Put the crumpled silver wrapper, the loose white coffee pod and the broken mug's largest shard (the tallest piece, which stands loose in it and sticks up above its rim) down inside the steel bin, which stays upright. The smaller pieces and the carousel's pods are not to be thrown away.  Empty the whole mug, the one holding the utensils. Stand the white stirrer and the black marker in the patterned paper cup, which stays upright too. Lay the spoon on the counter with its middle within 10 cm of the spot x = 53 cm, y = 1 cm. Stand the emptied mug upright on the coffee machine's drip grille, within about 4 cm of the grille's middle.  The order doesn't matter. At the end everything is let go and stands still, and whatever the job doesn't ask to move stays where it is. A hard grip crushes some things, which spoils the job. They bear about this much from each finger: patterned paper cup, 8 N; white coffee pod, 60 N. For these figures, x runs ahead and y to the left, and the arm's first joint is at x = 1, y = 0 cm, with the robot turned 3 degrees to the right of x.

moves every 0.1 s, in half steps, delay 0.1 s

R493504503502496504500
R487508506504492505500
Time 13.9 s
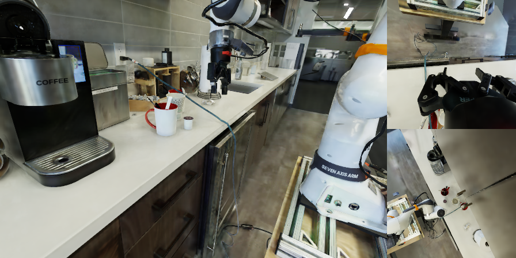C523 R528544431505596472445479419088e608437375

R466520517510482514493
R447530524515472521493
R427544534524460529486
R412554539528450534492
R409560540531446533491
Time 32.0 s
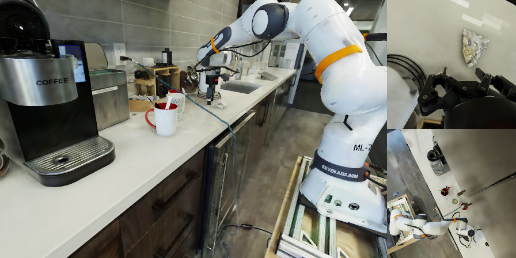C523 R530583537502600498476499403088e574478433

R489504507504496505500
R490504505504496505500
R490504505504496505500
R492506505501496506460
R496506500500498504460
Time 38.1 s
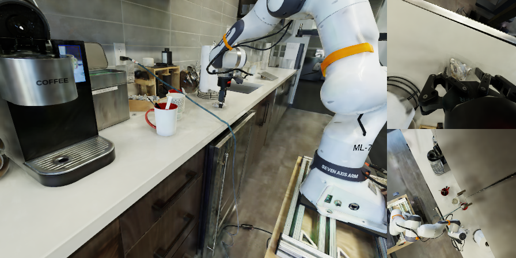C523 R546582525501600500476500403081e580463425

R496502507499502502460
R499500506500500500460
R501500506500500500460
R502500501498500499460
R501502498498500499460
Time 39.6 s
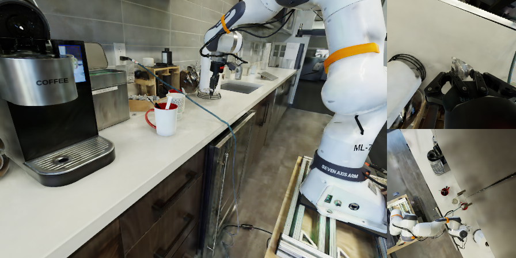C523 R527561523491599505472502404047e581457417

R383404389510510522490
R386408391511510524490
R388412392510510525490
R388416392510510525490
R388420392509510524490
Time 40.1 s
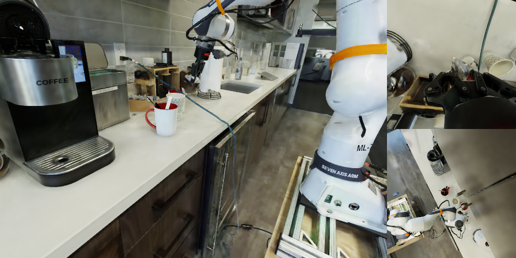C523 R501543507476597511467503406047e582449405

R387422394510510522490
R385426393510510522490
R384430395510510522490
R383436396510508522490
R384440399509508520490
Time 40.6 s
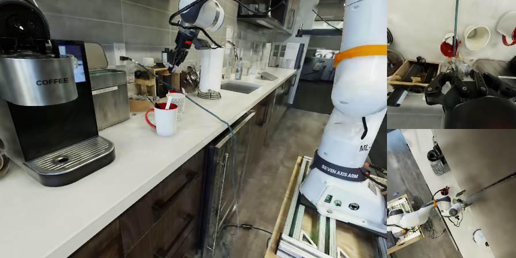C523 R474529489462591517461501408047e581446397

R382446403510508518490
R379448406510508518490
R370452410509506515490
R364458415509506515490
R353470422508506514490
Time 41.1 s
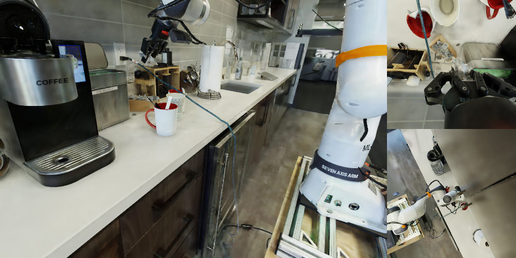C523 R449519470452585523457500410047e577446392

R345480427508504514490
R341492434507504511490
R339498440506504509490
R355502452507502504490
R373506466506502501490
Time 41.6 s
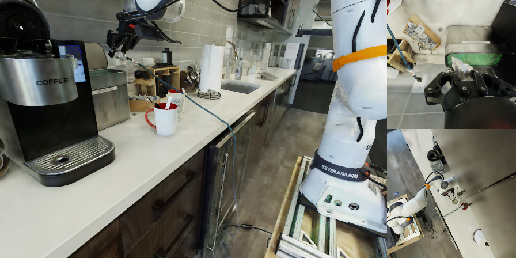C523 R422515453445580525455497411047e565452392

R408506481506502499490
R436504493507502497490
R464500501508502495490
R485496505508502495490
R495496504506502494490
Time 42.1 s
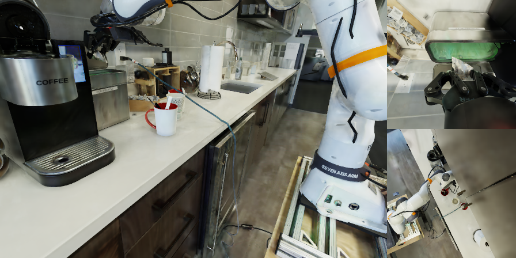C523 R406517449443578526454496411047e554461393

R502496504506500494490
R504498500506500494490
R506500499506500494490
R506502499504500493490
R504502498
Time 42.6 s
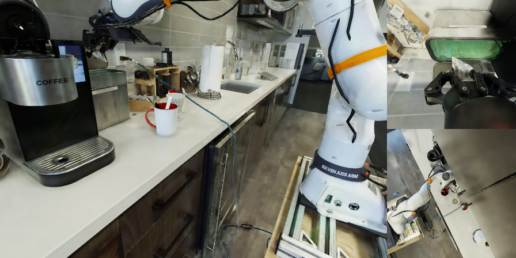C523 R406516449444578527454498411047e553462393

hold
hold
hold
hold
hold
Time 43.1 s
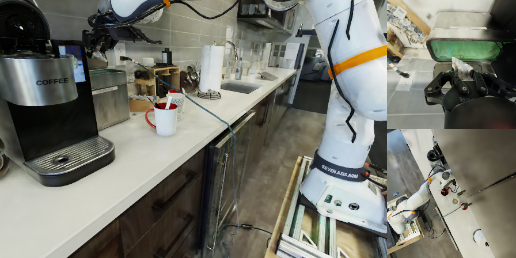C523 R406516449446579528454500411047e553462392

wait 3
R503514495499500497490
R506528490498498496490
R507558488494498487490
R510582487491498480490
R510598487485498474490
R504602490483498471490
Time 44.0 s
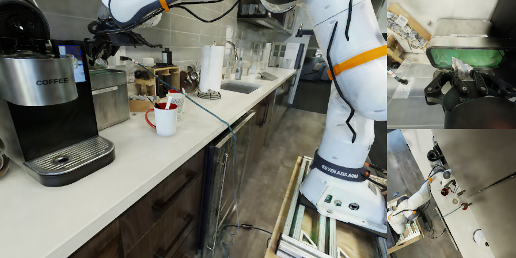C523 R408523449450583527454501411047e552463393

R499598490482498472490
R495594490481496474490
R489574491483494482490
R486554492486494489490
R485528493490494496525
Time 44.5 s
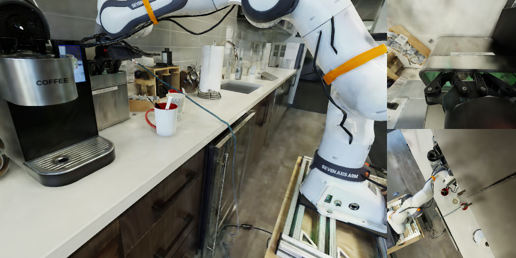C523 R411543448469593520452503412047e545473395

R487510494493494500525
R490500494493494500525
R494496491493494500518
R494496491492494502510
R494498491493494503500
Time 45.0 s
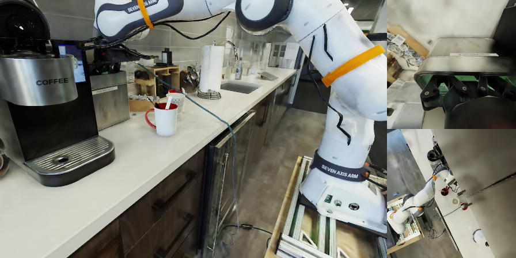C523 R410545448471594519452503412071e542477396

R488492500495494504500
R481484507
R476462511503498511500
R474442512508500517500
R481414507514500527500
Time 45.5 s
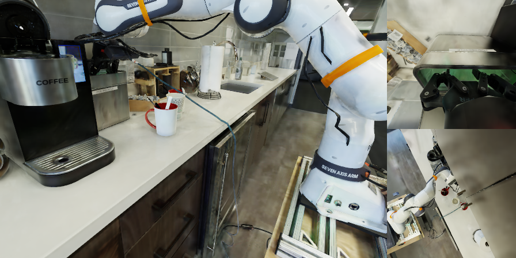C523 R408543448469594516454500411072e542478397

R491392504518500535500
R508392498519500533500
R529404495516502527500
R567436502512502515495
R594462512509502508495
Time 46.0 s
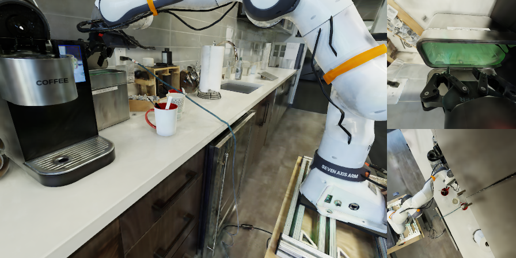C523 R401526450451584522456498410072e546472395

R637486529508496498488
R668500544509492494492
R694510555508480486485
R704516554509470482491
R704522554510458476484
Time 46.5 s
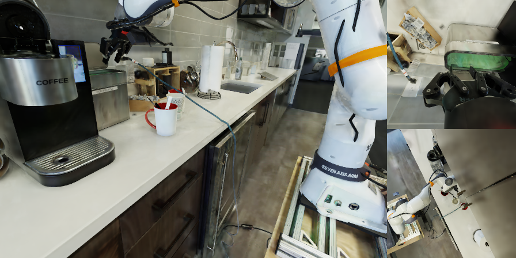C523 R418522458451583525459503409057e558458395

R700528554511448471491
R690536555511438467485
R682542557509430463492
R664542555509424463491
R649542553506422464500
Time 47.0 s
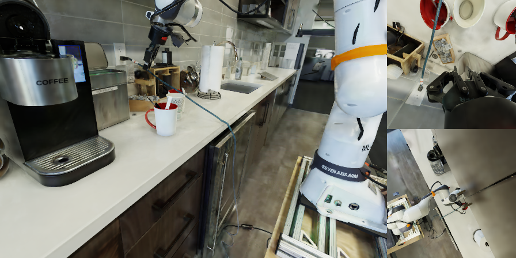C523 R453528476462591514497514401033e573450398

R629542550504420467500
R613538549500418469500
R595536552497418475500
R583540556494418475500
R570542558492418479500
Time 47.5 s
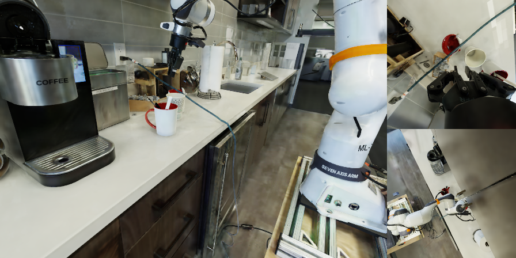C523 R475535485478598501545511411030e576450403

R565544559489420479500
R553538554492430483500
R545534549492440486500
R530524540496456488500
R521516530498470492500
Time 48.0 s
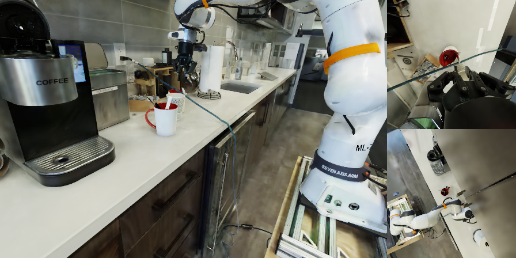C523 R489543494494599486584498446030e573459415

R511506521501482494500
R508502514502492497500
R505500510
R506500509
R509500508
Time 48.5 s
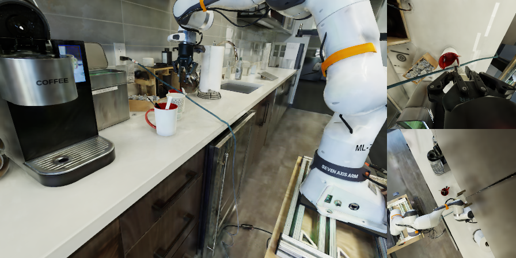C523 R490544496497599484589495455030e572462418

R509502508
R507502507
R505502503
hold
hold
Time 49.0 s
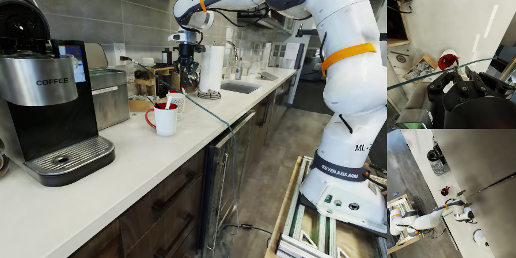C523 R491544497498599485589495455030e572462418

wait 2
R498510499
R499520497
R497538493
R496554491501500498500
R495566492
R494570491
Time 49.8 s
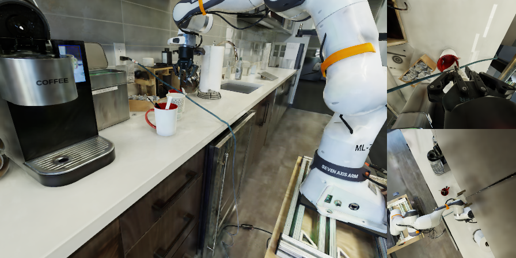C523 R491548496499599483589493455030e571463419

R494558494
R496544495505500503500
R498524496
R498510496
R498504496
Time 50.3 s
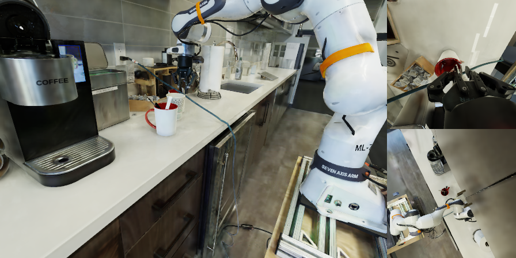C523 R491557495500599483589493455030e570465420

hold
hold
R502500497
R503496495503500499470
R505494496501500498470
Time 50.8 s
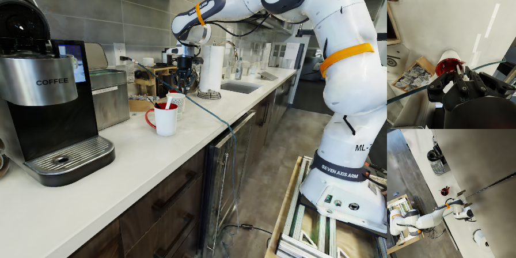C523 R490558495498599484589495455030e570465420

R506494499501500498473
R504498500500500500482
R505500503500500500491
R503502502500500500491
R502490501500500500491
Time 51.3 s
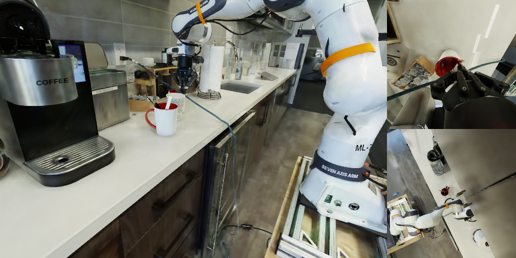C523 R490557495498599485589495455009e571463419

R500476500
R501446498501500506491
R504418498504498509491
R512394491510500525491
R522380483517500541491
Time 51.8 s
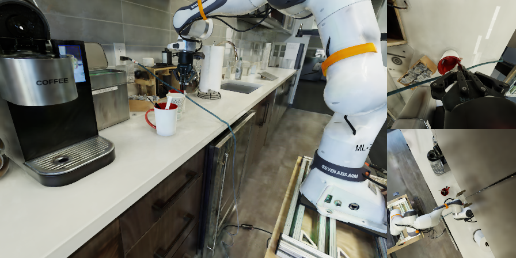C523 R490551496496599488589498455009e573460416

R520386468516514546491
R519396451512526541491
R499412426504546531491
R475426411499562525491
R453438402492574524491
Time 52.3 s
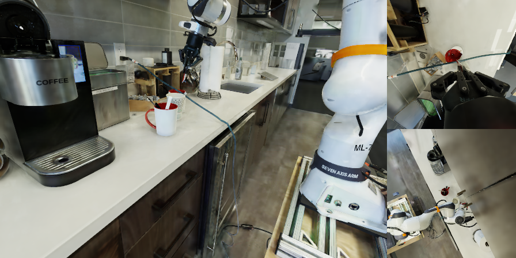C523 R492532494474597500581522446009e584447403

R438444395487578525491
R426448392486580527491
R421452392483580527491
R412454391481580531491
R406458390478580531491
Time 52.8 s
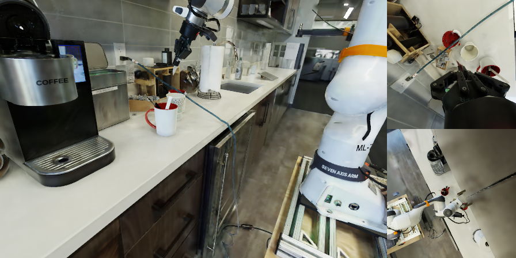C523 R480520475461591511537527411009e590440387

R395460389478578531491
R385462390477578533491
R370464395477574533491
R358466399477570533491
R345464415476560530491
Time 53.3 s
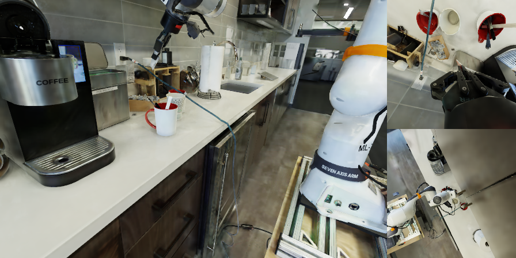C523 R460514454451584522485517403009e591439381

R330466429478552528491
R315462460481538523491
R305458487484528518491
R322462514488518511491
R341468533490512505491
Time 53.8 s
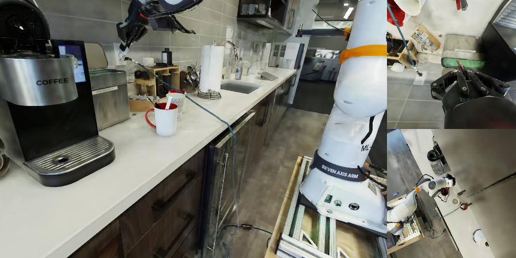C523 R438507439446579529459505409009e583442383

R377478539493508500491
R406484538494506499491
R436490531495504497491
R456494525497504498491
R471498520
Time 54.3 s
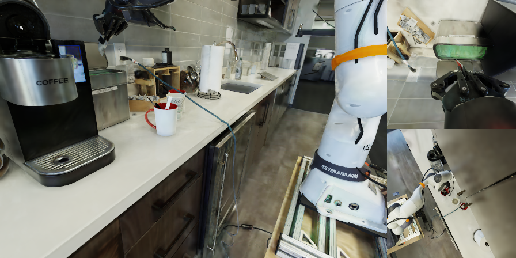C523 R419503441444578528456500410009e570449392

R479500518498504496491
R483502515498504496491
R486502515499504494491
R484498514
R485488512
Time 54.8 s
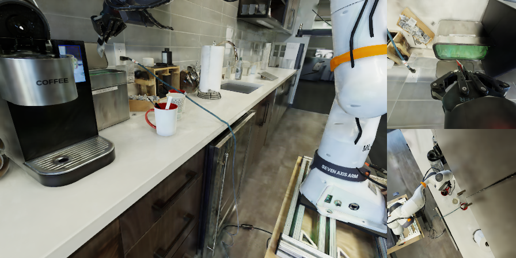C523 R418504442445579528455500411009e567451393

R489482510
R493482507
R498486503
R501494498
R502500497
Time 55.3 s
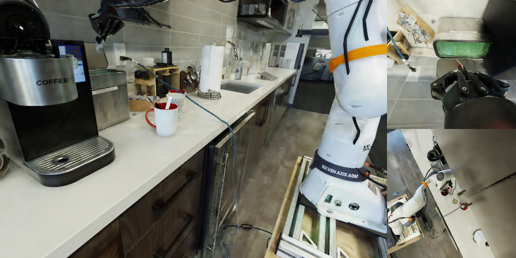C523 R415502444445579528454500411009e565453394

R504502498
R504502498
R506502499
R506502499
R506502499
R506502499
R506502499
R506502499
R504502500
hold
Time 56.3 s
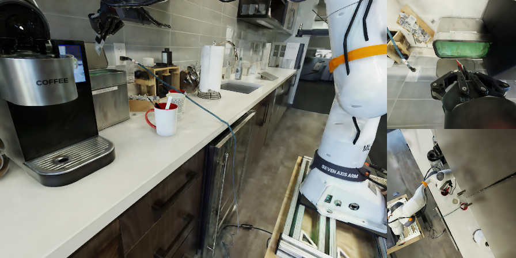C523 R415502444446579528454500411009e565453394

hold
R503498499
R503496499
R500512500
R497526501
R488552504
R478574510
R467590512497498501491
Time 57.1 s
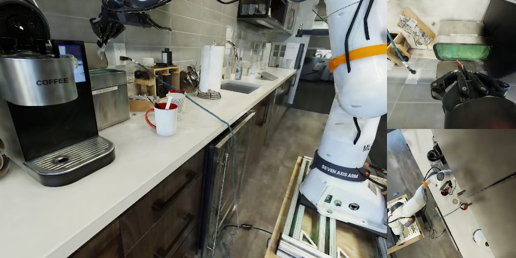C523 R416507444447580528454501411009e565453395

R457600513495498497491
R449602513491498492491
R444598514491498488491
R438594516489498484491
R439596519488498478491
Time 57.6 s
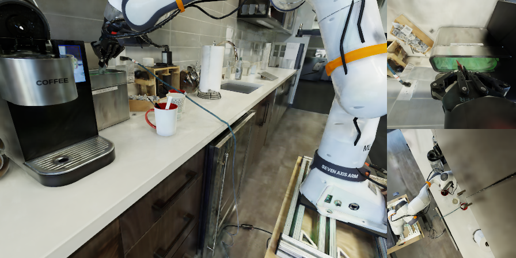C523 R414525446453584525453500412009e558460398

R436596519488496478491
R433598520487496480491
R435596518487494483491
R436596516489494488491
R442576513491494492491
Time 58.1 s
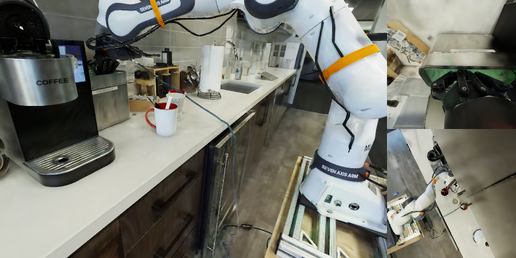C523 R409542449466592520453502412009e547474402

R451560510493496496491
R461536506494496499524
R470518503496496500524
R478508501494496501523
R484506499497496501514
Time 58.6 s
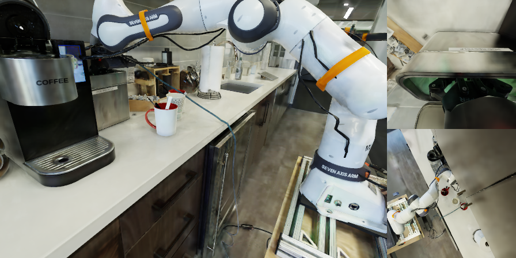C523 R404551450469593518453502412019e539487403

R487508499496496500506
R488510497
R487494499498496503500
R488470504500498507500
R498424503505500515500
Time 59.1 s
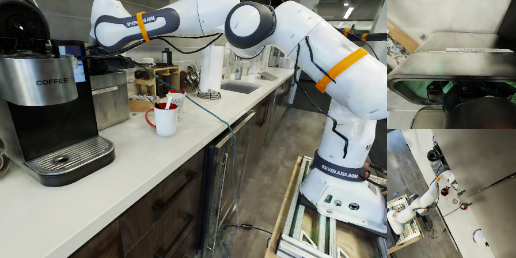C523 R403553449470594516455500411033e538490403

R506386501511500521500
R518358497514500527500
R536346492516502531500
R550360491515504528500
R561378489513506525500
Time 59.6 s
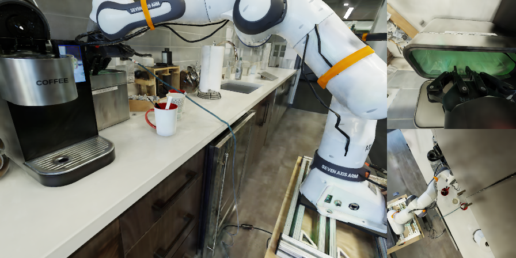C523 R399534449456587521457499410033e543480401

R585416477510504514500
R604444466510502506500
R643470445510496495500
R674482429511492486500
R701496416513488475500
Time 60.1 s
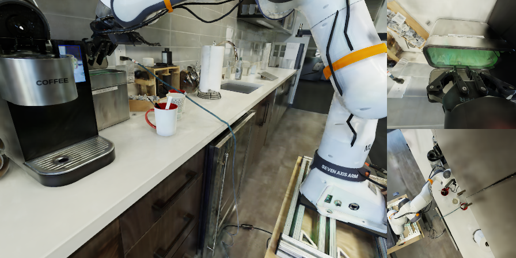C523 R407522446451583524457501410033e553464398

R715504408516482467500
R722522405516476458500
R726538405515472453500
R718554412515470450500
R706566419513468449500
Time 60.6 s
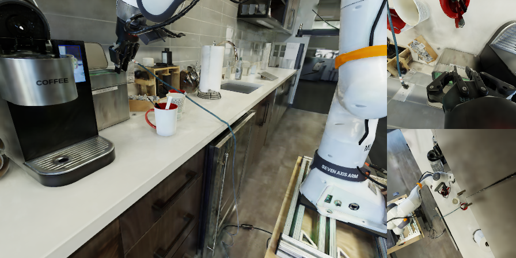C523 R440527431469592526472517406033e573446387

R678568434510470454500
R650564445508474460500
R611546461507480474500
R582530471506484483500
R554510482508490491500
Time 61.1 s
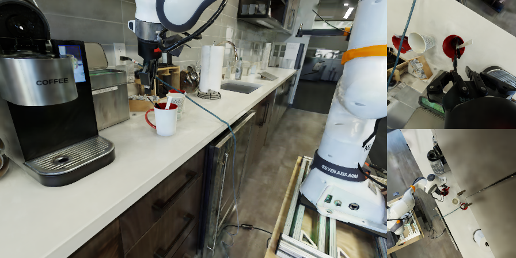C523 R464539422490596525491524403033e582441381

R538496488508494495500
R527488491507496500500
R523484493507496500500
R522484495506496501500
R520484494506496501500
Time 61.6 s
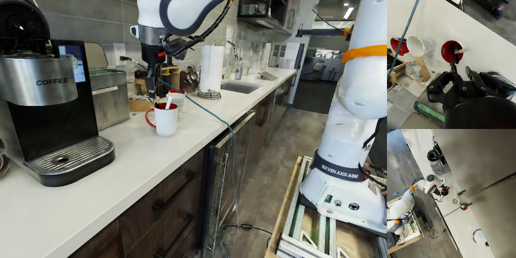C523 R468542420493597525495525403033e584441380

R519486496506498501500
R515490498506498501500
R509494501
R502500504
R495502504
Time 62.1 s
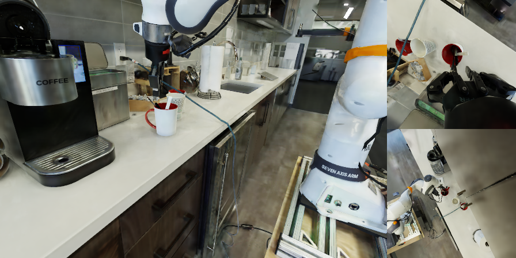C523 R471540419493596528497528404033e587440377

R491504504
R489504503
R488504500
R488504500
R491504499
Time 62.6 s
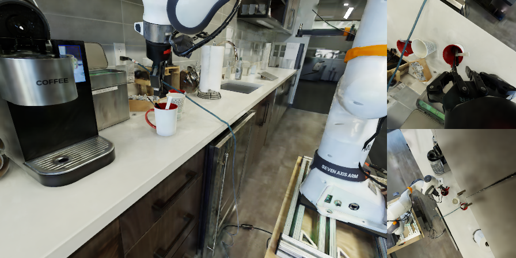C523 R472540420493596528497528404033e588439377

R493506500
R493506500
R496504500
R496500500
R497498501
